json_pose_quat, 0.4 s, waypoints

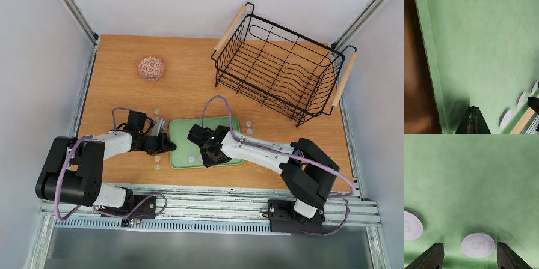R 178 -6 17, -2 -1 -100, 28 -96 0, 42. L 224 156 14, 8 -73 -68, 6 -67 74, 0. Camera 16 48 823, 31 0 -95, 3 -100 1
{"right": {"position": [0.178, -0.006, 0.017], "rotation": [0.002, 0.990, 0.141, -0.010], "gripper": 0.042}, "left": {"position": [0.224, 0.156, 0.014], "rotation": [0.402, 0.914, 0.042, 0.023], "gripper": 0.000}}

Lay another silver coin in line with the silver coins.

{"right": {"position": [0.180, -0.009, 0.014], "rotation": [0.007, 0.991, 0.134, -0.010], "gripper": 0.043}, "left": {"position": [0.220, 0.161, 0.005], "rotation": [0.382, 0.923, 0.050, 0.014]}}
